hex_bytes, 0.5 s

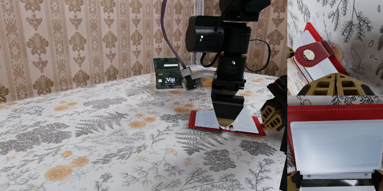R 182 202 511, -5 100 3, 27 -1 96, 85. L 258 198 449, -31 79 52, 37 61 -70, 0. Camera 228, 0 30 95, 100 0 0

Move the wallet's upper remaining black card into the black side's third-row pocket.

80C7F680B80080080020C7DF7FC870802823828FFF
